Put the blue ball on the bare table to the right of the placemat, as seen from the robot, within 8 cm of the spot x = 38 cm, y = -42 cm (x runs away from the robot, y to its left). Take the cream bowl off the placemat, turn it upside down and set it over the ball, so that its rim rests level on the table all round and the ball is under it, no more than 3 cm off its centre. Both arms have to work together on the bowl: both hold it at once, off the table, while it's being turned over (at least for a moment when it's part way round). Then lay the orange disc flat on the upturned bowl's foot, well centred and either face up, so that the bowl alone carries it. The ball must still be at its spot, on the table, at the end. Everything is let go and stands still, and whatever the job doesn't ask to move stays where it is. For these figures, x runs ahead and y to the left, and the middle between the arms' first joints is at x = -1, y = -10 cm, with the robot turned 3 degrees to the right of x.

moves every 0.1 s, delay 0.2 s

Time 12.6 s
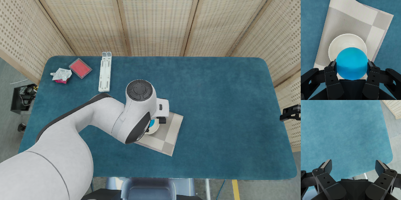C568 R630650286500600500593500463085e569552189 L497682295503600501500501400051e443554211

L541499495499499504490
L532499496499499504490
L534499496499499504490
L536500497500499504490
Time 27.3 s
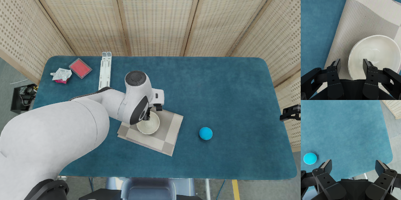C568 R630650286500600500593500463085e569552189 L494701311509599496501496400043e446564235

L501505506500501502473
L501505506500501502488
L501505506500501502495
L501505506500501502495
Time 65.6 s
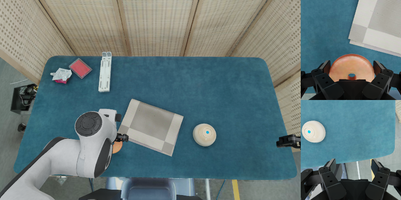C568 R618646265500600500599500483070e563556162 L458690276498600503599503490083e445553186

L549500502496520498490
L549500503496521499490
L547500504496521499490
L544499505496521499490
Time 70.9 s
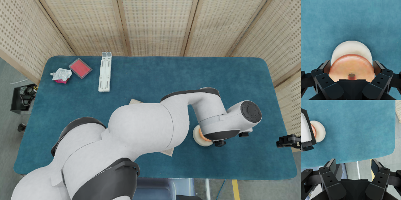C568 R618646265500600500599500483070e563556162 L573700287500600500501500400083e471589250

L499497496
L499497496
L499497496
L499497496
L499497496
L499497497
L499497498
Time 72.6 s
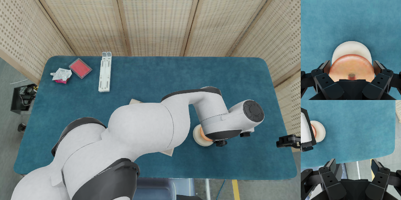C568 R618646265500600500599500483070e563556162 L573700287499600500500500400083e471589250

L504513503
L504512503
L504512504
L504512504
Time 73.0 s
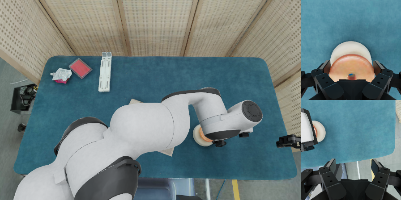C568 R618646265500600500599500483070e563556162 L573702287499600498500498400083e472590251

L505511505
L505511505
L500500500500500500490
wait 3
L500500500500500500514
hold
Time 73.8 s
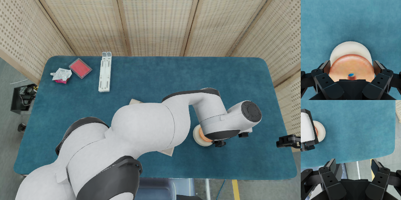C568 R618646265500600500599500483070e563556162 L573703287498600498500498400083e472591251

hold
hold
hold
hold
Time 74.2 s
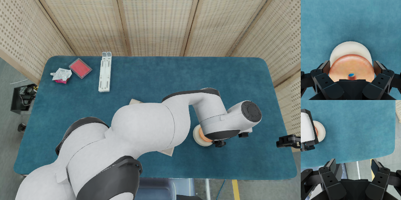C568 R618646265500600500599500483070e563556162 L573703287498600498500498400085e472590251

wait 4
L506493500
L512486500
L515467500
L515451499
L512447499
L508448500
L502465500
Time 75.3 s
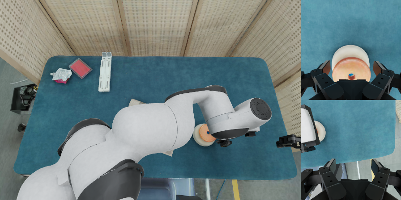C568 R618646265500600500599500483070e563556162 L578695287499600498500498400085e473590249

L499482500
L498495499
L497502498
L498503498
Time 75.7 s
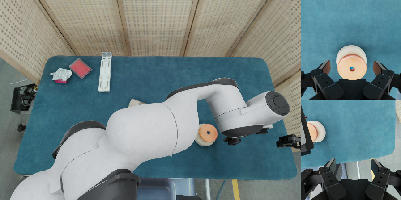C568 R618646265500600500599500483070e563556162 L579684287499600499500499400085e472586247

L498503498
L498502498
L498502498
L498503499
L498503499
L498502499
L498502499
L498502499
L498502499
L498502499
L498502499
L499502499
L499502500
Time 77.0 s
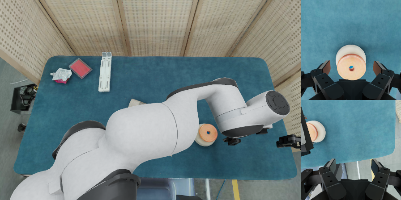C568 R618646265500600500599500483070e563556162 L579684287498600499500499400085e472586247

L499502500
L499502500
L499502500
L499502499
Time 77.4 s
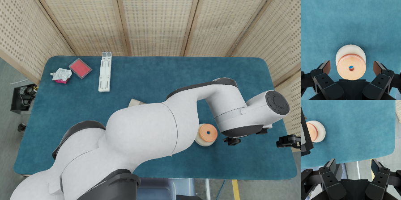C568 R618646265500600500599500483070e563556162 L579684287498600499500499400085e472586247

hold
hold
hold
hold
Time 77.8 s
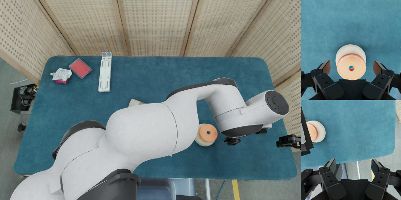C568 R618646265500600500599500483070e563556162 L579684287498600498500499400085e472586247

hold
hold
hold
hold
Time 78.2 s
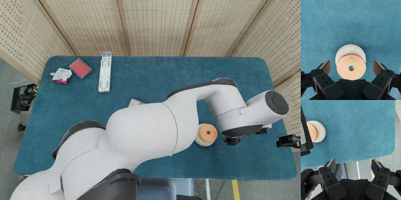C568 R618646265500600500599500483070e563556162 L579684287498600498500498400085e472586247

done
